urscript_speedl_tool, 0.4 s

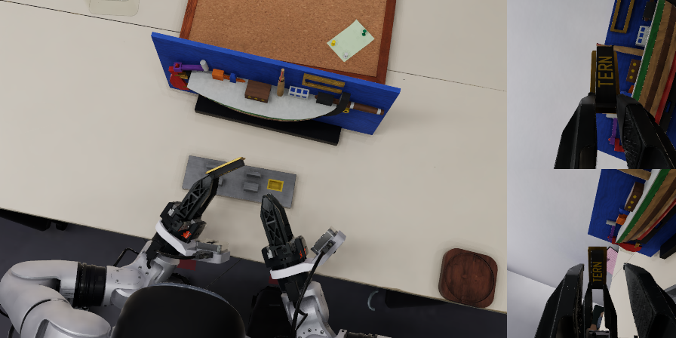R 24 790 164, -31 -19 93, 23 94 26, 31. L -65 799 200, 57 -36 74, 30 93 23, 15. Camera 940, 0 96 26, 100 0 0

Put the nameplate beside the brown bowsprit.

speedl(in_tool([-0.001, -0.001, 0.000, 0.00, -0.01, 0.01]), a=5) # right
rq_move(159) # right
speedl(in_tool([0.036, 0.001, 0.023, -0.03, 0.16, 0.14]), a=5) # left
rq_move(255) # left
